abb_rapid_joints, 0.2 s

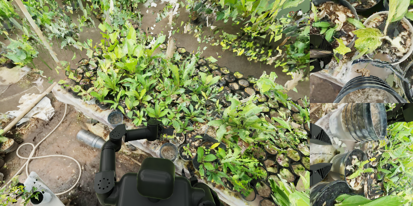R joints 42 -53 30 -113 -25 -20 -29, 246 -228 108, 88 21 -43, 24 -97 0, 37. L joints -76 14 -98 -82 20 56 -45, 488 -8 133, 8 -14 -99, -99 12 -10, 6. Camera -86 -2 1504, 56 4 -83, 8 -100 1
T_ROB_R: MoveAbsJ [42.0,-53.1,30.1,-113.2,-25.4,-20.0,-28.5], vmax, fine, tool0;
T_ROB_R: g_MoveTo 37.0;
T_ROB_L: MoveAbsJ [-76.2,14.3,-98.4,-81.5,20.1,55.6,-45.4], vmax, fine, tool0;
T_ROB_L: g_MoveTo 5.6;

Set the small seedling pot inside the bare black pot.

T_ROB_R: g_MoveTo 37.5;
T_ROB_L: MoveAbsJ [-79.5,17.7,-96.2,-90.7,21.2,61.4,-45.2], vmax, fine, tool0;
T_ROB_L: g_MoveTo 0.0;
